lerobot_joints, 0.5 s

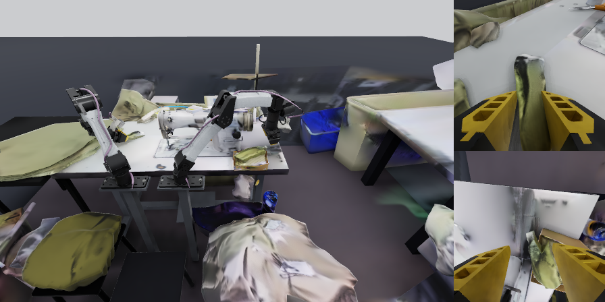R joints -68 134 127 -76 -9 12, 207 -567 111, 20 -5 -98, -96 -20 -19, 62. L joints 39 119 66 -29 54 81, 368 259 29, 58 -58 -58, -71 -70 -2, 35. Camera -680 -323 712, 79 -2 -61, -2 -100 0
{"right_j1.pos": -67.8, "right_j2.pos": 134.1, "right_j3.pos": 127.2, "right_j4.pos": -75.8, "right_j5.pos": -9.4, "right_j6.pos": 11.6, "right_grip.pos": 65, "left_j1.pos": 39.4, "left_j2.pos": 118.7, "left_j3.pos": 66.1, "left_j4.pos": -29.4, "left_j5.pos": 54.4, "left_j6.pos": 81.4, "left_grip.pos": 37}

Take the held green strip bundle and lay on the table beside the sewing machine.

{"right_j1.pos": -66.4, "right_j2.pos": 136.5, "right_j3.pos": 129.5, "right_j4.pos": -78.6, "right_j5.pos": -9.2, "right_j6.pos": 14.1, "right_grip.pos": 64, "left_j1.pos": 39.6, "left_j2.pos": 121.1, "left_j3.pos": 66.8, "left_j4.pos": -26.6, "left_j5.pos": 54.5, "left_j6.pos": 78.5, "left_grip.pos": 25}
